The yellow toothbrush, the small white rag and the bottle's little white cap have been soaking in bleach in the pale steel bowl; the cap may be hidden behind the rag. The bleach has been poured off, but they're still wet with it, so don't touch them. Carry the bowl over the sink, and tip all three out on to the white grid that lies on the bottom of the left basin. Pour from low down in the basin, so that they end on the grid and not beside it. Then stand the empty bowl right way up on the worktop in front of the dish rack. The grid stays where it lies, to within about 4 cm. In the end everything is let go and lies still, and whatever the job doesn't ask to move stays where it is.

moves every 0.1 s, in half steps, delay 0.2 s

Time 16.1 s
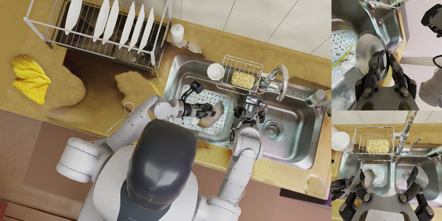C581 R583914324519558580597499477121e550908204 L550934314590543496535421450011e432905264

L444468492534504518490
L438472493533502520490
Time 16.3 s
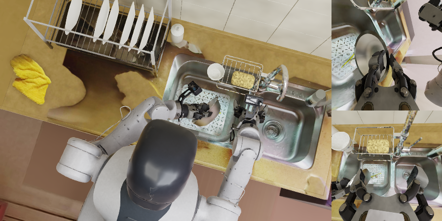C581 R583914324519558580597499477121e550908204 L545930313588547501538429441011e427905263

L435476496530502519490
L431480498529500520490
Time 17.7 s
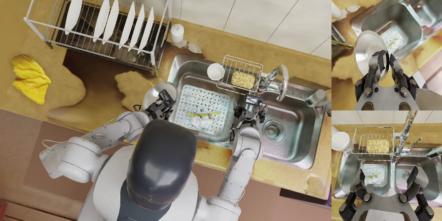C581 R583914324519558580597499477121e550908204 L503924316558572537559494420011e394896261

L435514511515494519490
L437514511513496520490
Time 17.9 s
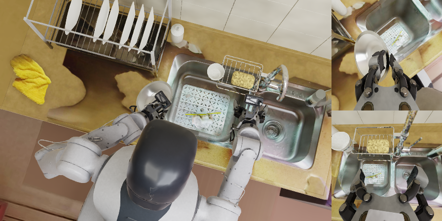C581 R583914324519558580597499477121e550908204 L497925317553574542560502420011e390893261

L434514514514496522490
L437514515513494520490
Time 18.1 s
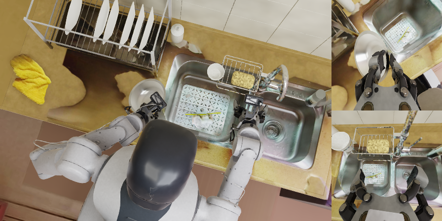C581 R583914324519558580597499477121e550908204 L490927318546575547561511422011e386891260

L437516515515494519490
L434516519517494523490
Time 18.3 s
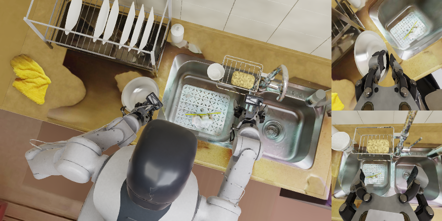C581 R583914324519558580597499477121e550908204 L483928320540576551562519424011e383888260

L441514515513496520490
L442516517511494519490
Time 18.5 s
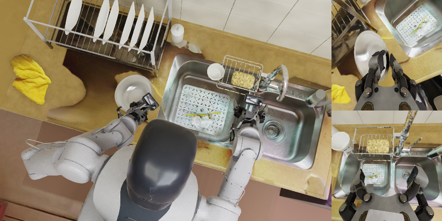C581 R583914324519558580597499477121e550908204 L477930322533576557562529427011e380886260

L435520522513492520490
L435520522513492520490
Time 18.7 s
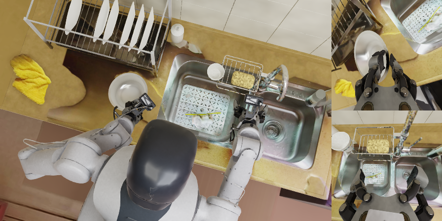C581 R583914324519558580597499477121e550908204 L471931323526575561561536429011e378884260

L436524518509488516490
L435526520505486511490
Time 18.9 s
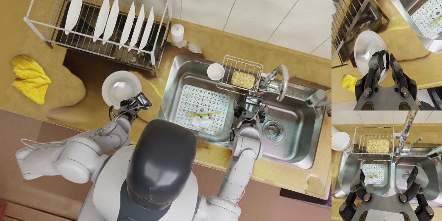C581 R583914324519558580597499477121e550908204 L465933326519573565560544433011e376882260

L433528521504486509490
L456516513504490505490
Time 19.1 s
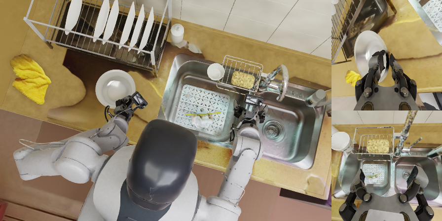C581 R583914324519558580597499477121e550908204 L458935328512572568561548437011e375880259

L464522507501490502490
L463526510500488500490
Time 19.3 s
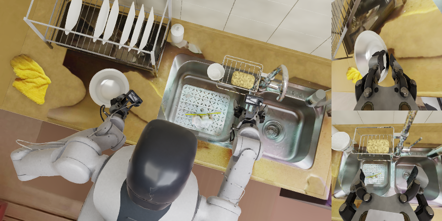C581 R583914324519558580597499477121e550908204 L452938330507572569563551441011e374878259

L460528509501488502490
L468522508501490502490
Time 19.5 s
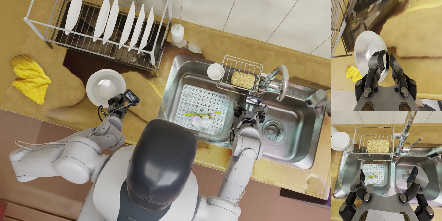C581 R583914324519558580597499477121e550908204 L449940331505572570565551444011e373878258

L476520504498492501490
L480514505
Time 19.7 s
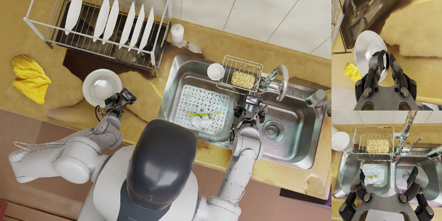C581 R583914324519558580597499477121e550908204 L445942332502571570567551446011e373877257

L486508504500496500490
L492510501
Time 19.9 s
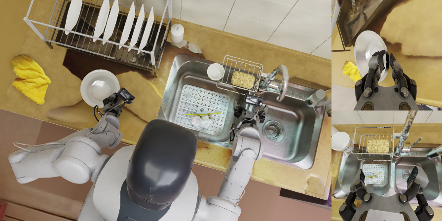C581 R583914324519558580597499477121e550908204 L443944332500572569568551448011e373877257

L498514501
L500516500
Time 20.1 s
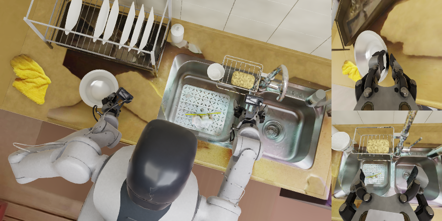C581 R583914324519558580597499477121e550908204 L442945332499572569569551448011e373877256

L500514500
L500510500
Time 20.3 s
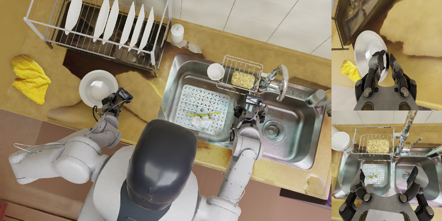C581 R583914324519558580597499477121e550908204 L442946332499572569569551449011e373878256

L501508502
L503504501
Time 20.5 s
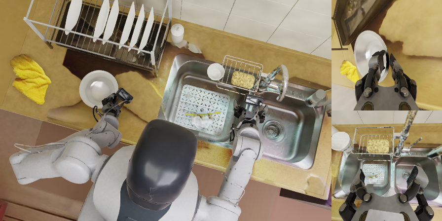C581 R583914324519558580597499477121e550908204 L442948332499572569569551449011e373878256

hold
hold
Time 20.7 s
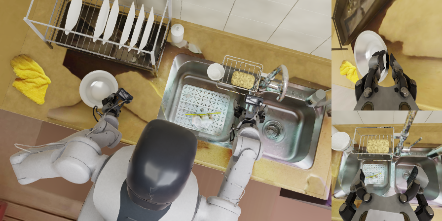C581 R583914324519558580597499477121e550908204 L442948333499572569569551449011e374878256

hold
hold
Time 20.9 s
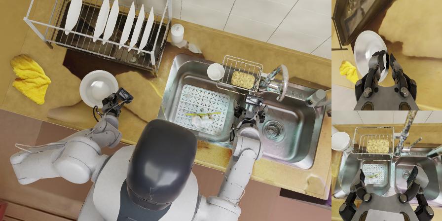C581 R583914324519558580597499477121e550908204 L442948333499572570569551449011e374879256

L499502498500500500515
L499500498500500500515
L499500498500500500512
hold
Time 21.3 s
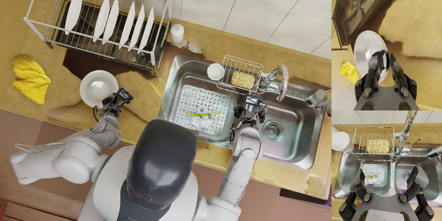C581 R583914324519558580597499477121e550908204 L442948333499572570569551449018e374879256

hold
hold
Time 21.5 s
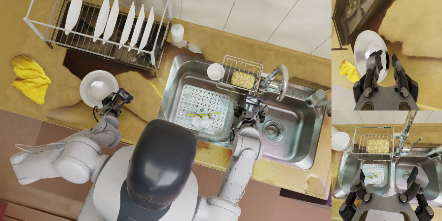C581 R583914324519558580597499477121e550908204 L442948332499572570569551449025e374879256

hold
L507482490500500500511
L513464481500500500511
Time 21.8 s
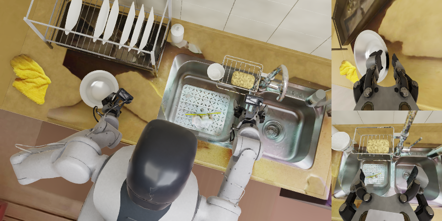C581 R583914324519558580597499477121e550908204 L442948332499572570569551449025e374878256

L522442466500502500507
L525430458
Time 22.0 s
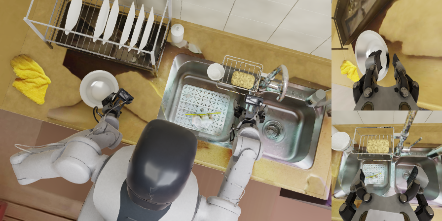C581 R583914324519558580597499477121e550908204 L443946331498572570569551449031e373878255

L518456472
L509488490
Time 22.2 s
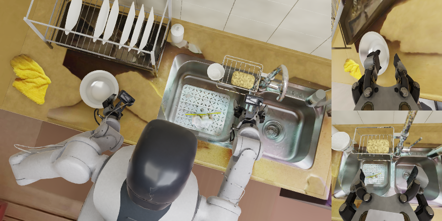C581 R583914324519558580597499477121e550908204 L445940328498572570569552449035e373877255

hold
hold
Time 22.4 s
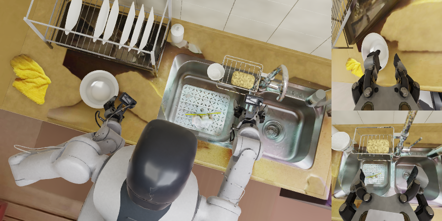C581 R583914324519558580597499477121e550908204 L446936325499572570569551449035e373877254

hold
hold
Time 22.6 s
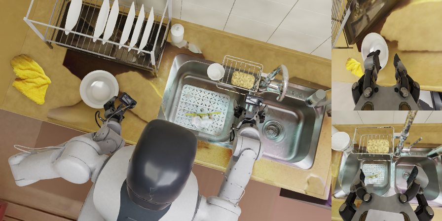C581 R583914324519558580597499477121e550908204 L446936325499572570569551449035e373877254

hold
hold
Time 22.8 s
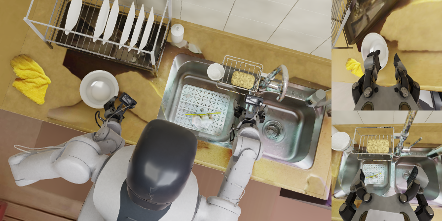C581 R583914324519558580597499477121e550908204 L446936325499572570569551449035e373877254

hold
hold
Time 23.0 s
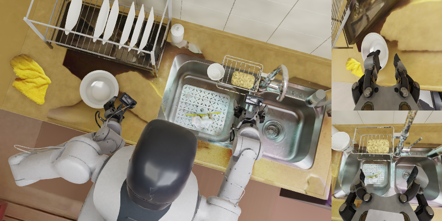C581 R583914324519558580597499477121e550908204 L446936325499572570569551448035e373877254

hold
hold
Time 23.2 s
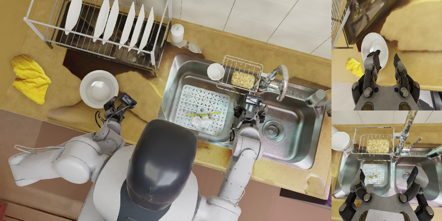C581 R583914324519558580597499477121e550908204 L446936325499572570569551448035e373877254

hold
hold
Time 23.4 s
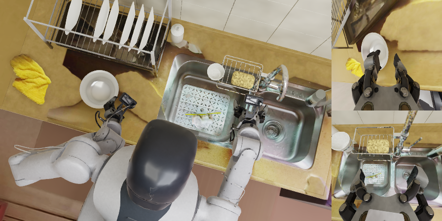C581 R583914324519558580597499477121e550908204 L446936325499572570569551448035e373877254

hold
hold
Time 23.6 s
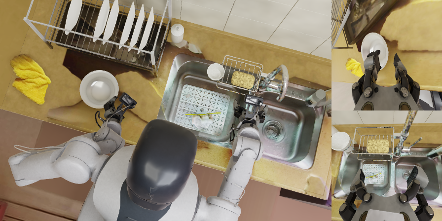C581 R583914324519558580597499477121e550908204 L446936325499572570569551448035e373877254

done
